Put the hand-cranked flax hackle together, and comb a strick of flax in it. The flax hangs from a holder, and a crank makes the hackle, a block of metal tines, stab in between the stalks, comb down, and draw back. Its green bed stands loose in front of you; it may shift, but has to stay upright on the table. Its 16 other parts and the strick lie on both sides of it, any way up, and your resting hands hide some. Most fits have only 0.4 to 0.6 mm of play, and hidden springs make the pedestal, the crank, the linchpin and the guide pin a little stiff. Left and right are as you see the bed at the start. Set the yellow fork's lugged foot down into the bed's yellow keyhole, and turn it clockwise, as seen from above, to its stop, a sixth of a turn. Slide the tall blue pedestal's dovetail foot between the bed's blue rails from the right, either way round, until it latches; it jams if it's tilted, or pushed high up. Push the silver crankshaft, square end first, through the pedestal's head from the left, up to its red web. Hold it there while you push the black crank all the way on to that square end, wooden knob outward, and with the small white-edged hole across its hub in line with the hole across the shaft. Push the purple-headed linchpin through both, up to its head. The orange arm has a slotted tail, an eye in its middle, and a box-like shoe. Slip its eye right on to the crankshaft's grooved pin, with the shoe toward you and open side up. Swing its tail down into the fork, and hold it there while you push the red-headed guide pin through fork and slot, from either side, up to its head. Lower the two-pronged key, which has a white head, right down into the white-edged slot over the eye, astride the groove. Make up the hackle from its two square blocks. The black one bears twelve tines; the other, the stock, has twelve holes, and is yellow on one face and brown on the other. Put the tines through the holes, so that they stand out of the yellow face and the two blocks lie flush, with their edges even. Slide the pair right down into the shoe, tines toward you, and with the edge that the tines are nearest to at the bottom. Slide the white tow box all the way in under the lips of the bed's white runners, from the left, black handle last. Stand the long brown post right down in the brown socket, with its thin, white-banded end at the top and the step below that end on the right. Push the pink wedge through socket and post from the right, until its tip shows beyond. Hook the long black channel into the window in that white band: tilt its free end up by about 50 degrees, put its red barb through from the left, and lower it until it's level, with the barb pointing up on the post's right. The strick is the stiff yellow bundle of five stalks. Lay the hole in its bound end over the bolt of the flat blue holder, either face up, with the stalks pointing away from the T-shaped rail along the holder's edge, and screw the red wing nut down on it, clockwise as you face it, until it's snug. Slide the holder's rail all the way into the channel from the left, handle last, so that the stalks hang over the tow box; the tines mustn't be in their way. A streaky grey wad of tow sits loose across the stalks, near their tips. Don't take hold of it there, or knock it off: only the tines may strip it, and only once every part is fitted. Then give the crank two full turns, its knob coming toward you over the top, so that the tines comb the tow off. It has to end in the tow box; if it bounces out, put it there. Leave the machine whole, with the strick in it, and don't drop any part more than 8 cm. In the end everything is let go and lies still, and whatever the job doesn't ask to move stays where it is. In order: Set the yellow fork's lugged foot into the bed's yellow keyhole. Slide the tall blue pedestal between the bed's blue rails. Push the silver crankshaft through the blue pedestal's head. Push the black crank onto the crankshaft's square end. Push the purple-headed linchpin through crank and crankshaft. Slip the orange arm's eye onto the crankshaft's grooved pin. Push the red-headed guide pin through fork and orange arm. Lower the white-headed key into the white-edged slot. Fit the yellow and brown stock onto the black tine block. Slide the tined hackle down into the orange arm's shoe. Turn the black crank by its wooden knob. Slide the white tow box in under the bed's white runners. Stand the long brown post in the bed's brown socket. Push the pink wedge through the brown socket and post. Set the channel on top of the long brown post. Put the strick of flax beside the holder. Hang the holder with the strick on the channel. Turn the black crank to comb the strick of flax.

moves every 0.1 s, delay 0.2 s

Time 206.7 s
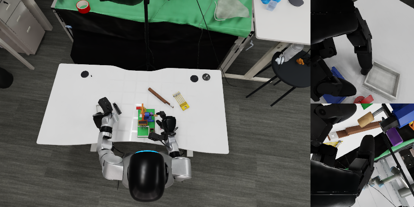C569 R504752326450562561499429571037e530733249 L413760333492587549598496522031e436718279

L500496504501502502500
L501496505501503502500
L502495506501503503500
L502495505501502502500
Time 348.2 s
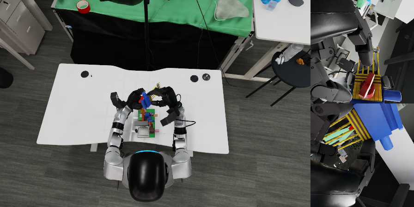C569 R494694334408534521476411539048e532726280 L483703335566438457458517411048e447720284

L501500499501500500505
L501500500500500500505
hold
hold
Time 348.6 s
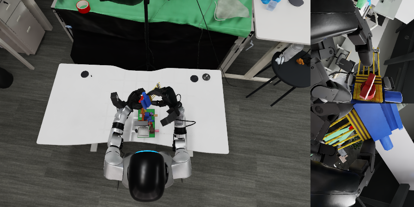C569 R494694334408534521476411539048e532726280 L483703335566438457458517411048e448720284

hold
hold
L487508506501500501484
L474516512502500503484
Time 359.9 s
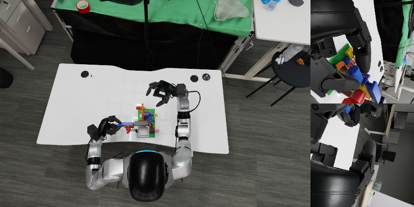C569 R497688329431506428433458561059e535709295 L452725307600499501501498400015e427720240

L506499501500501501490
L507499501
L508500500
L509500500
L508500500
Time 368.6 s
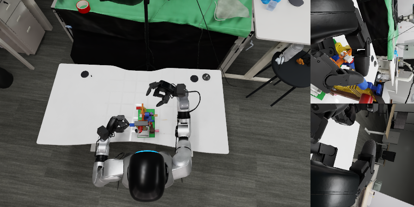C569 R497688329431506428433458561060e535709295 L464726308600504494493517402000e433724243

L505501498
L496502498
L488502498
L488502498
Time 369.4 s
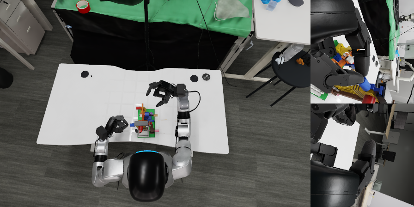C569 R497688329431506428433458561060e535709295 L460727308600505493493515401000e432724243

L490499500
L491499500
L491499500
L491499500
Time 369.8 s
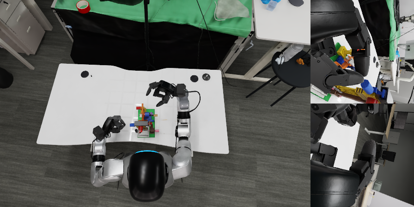C569 R497688329431506428433458561060e535709295 L457727308600504493493515401000e431723244

L493499500
L496498501
L498498501
L498498500
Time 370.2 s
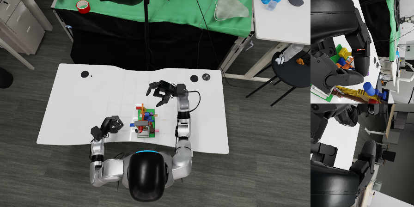C569 R497688329431506428433458561060e535709295 L455727308600504493493515401000e430723244

hold
hold
hold
hold
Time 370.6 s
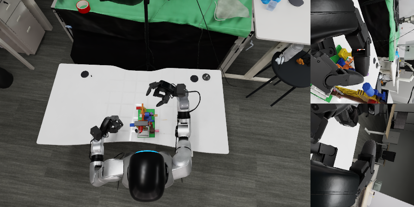C569 R497688329431506428433458561060e535709295 L455727308600504493493516402000e430723244

hold
R502516501497506493500 L494504493500500512500
R504532501495511487500 L487506487501500524500
R505546501493516481495 L484508483502500532500
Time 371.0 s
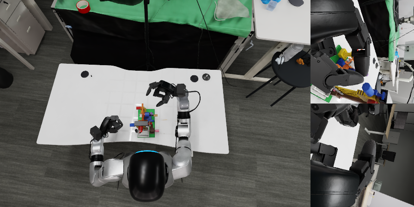C569 R497689330430507429433459562060e537711294 L454727307600506493493515401000e428721242

R504549501493517479495 L484506483503500532500
R504550501493518477491 L483506483504499532500
R504550501493519477493 L482505484504499532500
R505550502493519477490 L484505486504500530500
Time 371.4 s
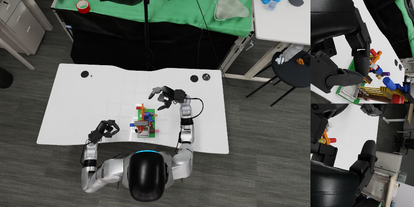C569 R499706330420519443440481578058e541717287 L448730300590543493487510401000e424714236

R506551502493519478493 L485504488504500527500
R507551502493519478490 L490502493503500517500
R507552502493519477493 L494500498503499509500
R507552502493519477490 L497499501502499503500
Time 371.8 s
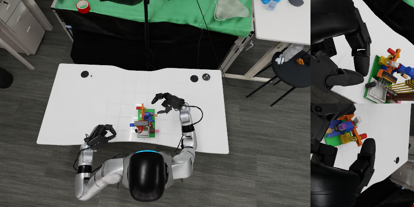C569 R501724330417537459457503590048e544722281 L443732294573568493483508402000e422708231

R508553502493520477493 L498500501
R508549502493519479491 L498501501
R507544501493517481494 L498501500
R507537500494514484494 L498501500
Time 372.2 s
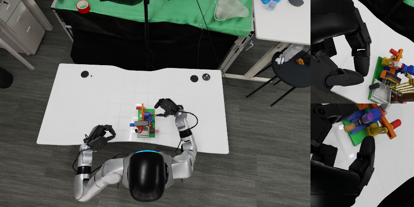C569 R503741331422556474481519596039e543725277 L443731295571570494483509402000e422707230

R507533499495512486500
R506522499497507491500
R504513499498504495500
R503507498499502498500
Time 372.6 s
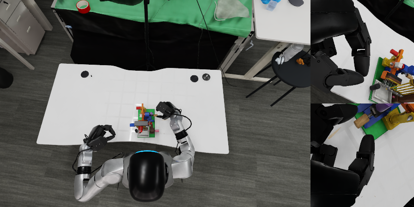C569 R504751332428567480497525597034e541726276 L443732295571571495484509402000e422707230

R502505498
R502504498
R502503498
R502502499
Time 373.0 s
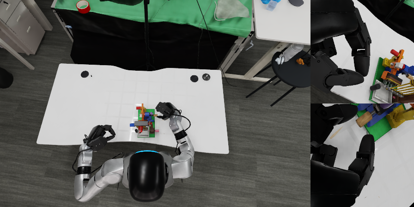C569 R505752331429567481498526597034e541726275 L443732295571571495484509402000e422707230

hold
hold
hold
hold
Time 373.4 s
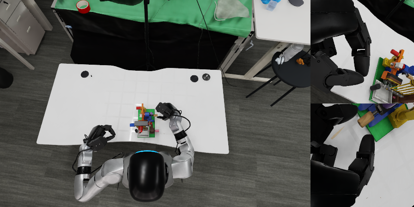C569 R505752331429568481499526597034e540727275 L443732295571570495484509402000e422707230

hold
R496504499
R494506499
R493508499
R494508499
R495506499
R496505499
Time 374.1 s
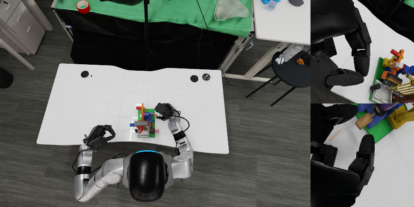C569 R503754331429568482500526597034e539727275 L443732295571570495484509402000e422707230

R495506498
R494507498
R495506498500499499468
R497503499500499499468
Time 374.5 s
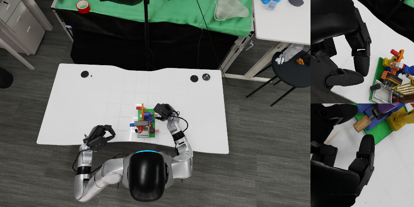C569 R502756331429568482500526597034e538728274 L443732295571570495484509402000e422707230

R499502499500499499480
R499502499500499500491
R499501499500499500491
R499501499499499500491
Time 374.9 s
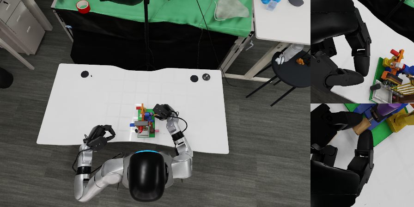C569 R501756331429568482500526597013e537728274 L443732295571570495484509402000e422707230

hold
hold
hold
hold
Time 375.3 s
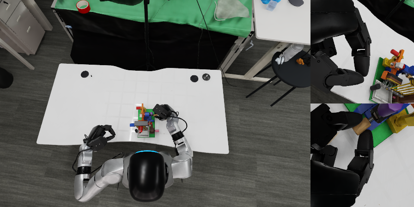C569 R501757330429568481499526597013e537728274 L443732295571571495484509402000e422707230

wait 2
R500501503
R500501506
R500499510
R500497513
R500492514
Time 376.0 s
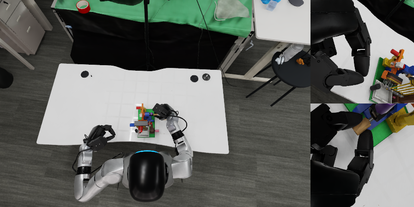C569 R501756332430568480498526596013e537727276 L443732295571571495484509402000e422707230

R500488514
R500483511
R501480508
R500478503
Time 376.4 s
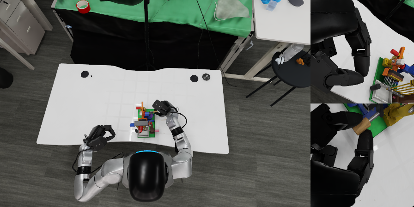C569 R501753336430568479499527596013e537725280 L443732295571571495484509402000e422707230

R500477500
R499478495
R499478492
R499482487
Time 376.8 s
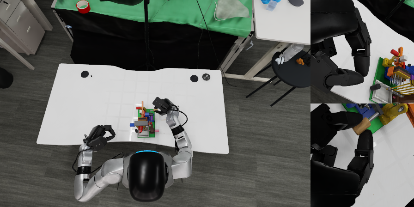C569 R501747336429568480500528596013e538724281 L443732295571571495484509402000e422707230

R499487484
R500493482
R500497480
R500503481
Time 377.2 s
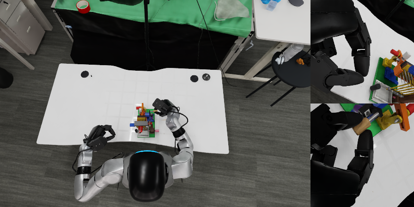C569 R501742331429568481499527596013e540724279 L443732295571571495484509402000e422707230

R500506482
R500510486
R500512489
R500514494
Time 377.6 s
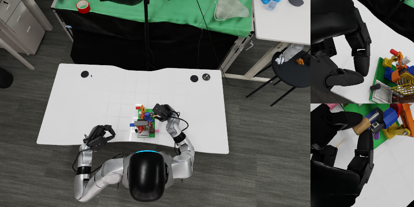C569 R501745324429567479499528596013e541727274 L443732295571571495484509402000e422707230

R499516497
R499518501
R499518504
R500517509
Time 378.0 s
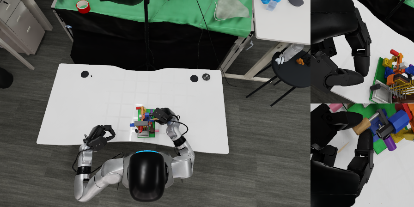C569 R501751322430568480499527596013e540729270 L443732295571571495484509402000e422707230

R500516512
R500512515
R500509517
R500505518
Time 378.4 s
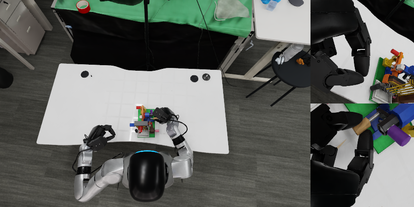C569 R501756326430569481499526597013e539729271 L443732295571571495484509402000e422707230

R500502519
R500497517
R501493516
R500488514
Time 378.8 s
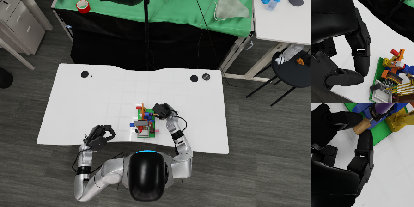C569 R501756333430568480498526596013e537727276 L443732295571571495484509402000e422707230

R500485512
R500482508
R500479505
R500476501
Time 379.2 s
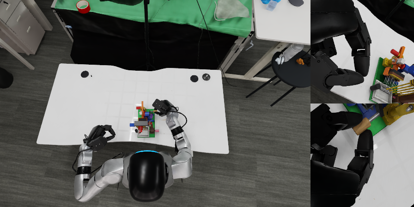C569 R501753336430568479499528596013e537724280 L443732295571571495484509402000e422707230

R500476497
R499479492
R499481489
R499486485
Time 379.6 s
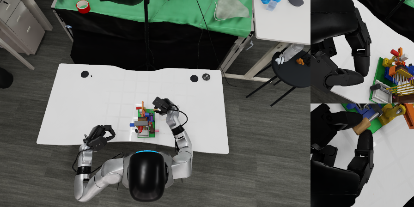C569 R501746336429568480499528596013e538724281 L443732295571571495484509402000e422707230

R500491482
R500497480
R500501480
R500506482
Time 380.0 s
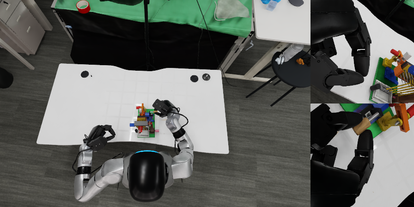C569 R501742330429568480499527596013e540725278 L443732295571571495484509402000e422707230

R500508485
R500512489
R500514492
R500516496
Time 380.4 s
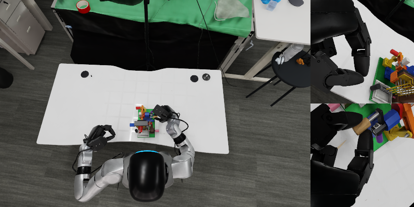C569 R501746323429568479499528596013e541727273 L443732295571571495484509402000e422707230

R500517500
R499518504
R499518507
R500516511
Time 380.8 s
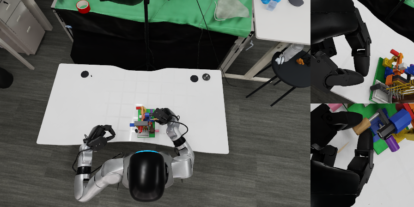C569 R502752323430569481499526597013e540729270 L443732295571571495484509402000e422707230

R500514514
R500509515
R500505514
R500503512
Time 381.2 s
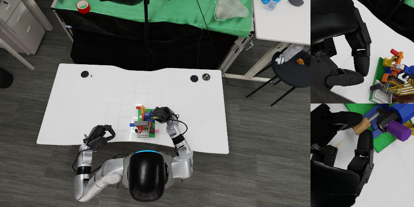C569 R501756328430569481499526597013e538729272 L443732295571571495484509402000e422707230

R500502507
R500501505
R500499506
R500497508
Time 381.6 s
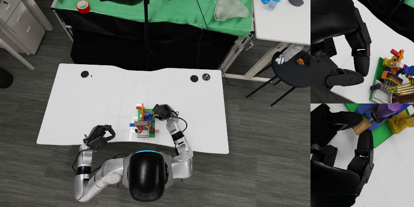C569 R501757330430568480498526596013e537728275 L443732295571571495484509402000e422707230

R500497507
R500497506
R500496506
R500497505
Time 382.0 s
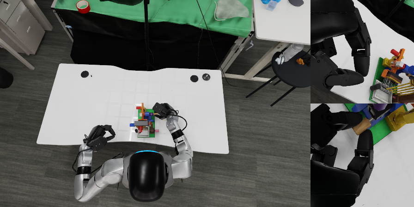C569 R501756332430568480498527596013e537727276 L443732295571571495484509402000e422707230

R500497503
R500498502
R500498502
R500498502
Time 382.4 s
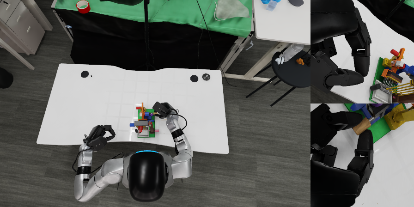C569 R501756333430568479499528596013e537726277 L443732295571571495484509402000e422707230

R500498502
R499498502
R499498501
hold
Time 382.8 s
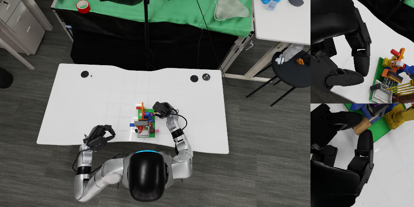C569 R501756333429568480499527596013e537726277 L443732295571571495484509402000e422707230

hold
hold
hold
hold
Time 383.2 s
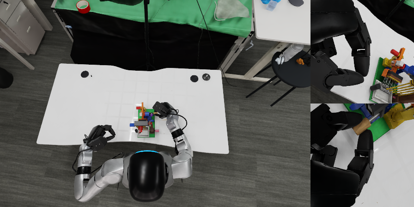C569 R501756333429568480499527596013e537726277 L443732295571571495484509402000e422707230

R500500500501500500535
R500500500500500500535
R500500500500500500527
R501502500500501499518
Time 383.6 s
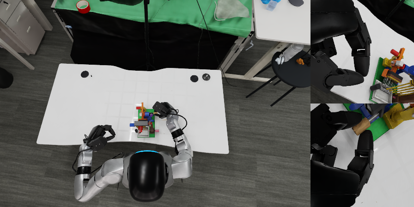C569 R501755334429568481499526597024e537726277 L443732295571571495484509402000e422707230

R501502500500501499512
R501501500500501499509
R501501499499500500507
R501501499499500500506
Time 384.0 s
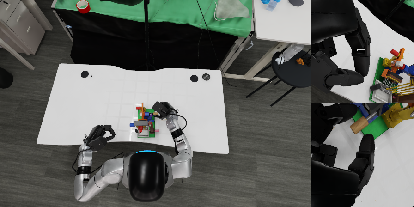C569 R501755334429568481499526597036e537727277 L443732295571571495484509402000e422707230

R500501499500500500505
R500501500500500500505
R505496501500500500505
R510491502500500500505
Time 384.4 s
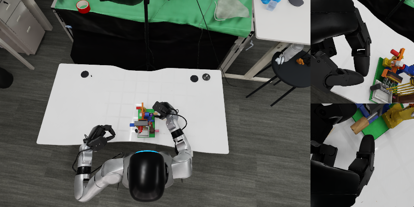C569 R501755334429568481500526597037e537726277 L443732295571571495484509402000e422707230

R511488503500500500505
R510486504500500501505
R506490503500500501505
R502494502500500501505
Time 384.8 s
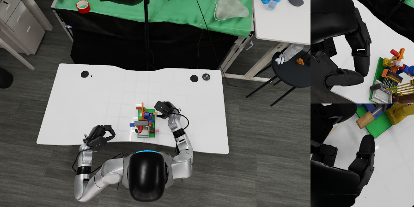C569 R505753334430569481500526596037e539726277 L443732295571571495484509402000e422707230

R500497501500500501505
R500497502501500501505
R500497502501500501505
R500497502501500501505
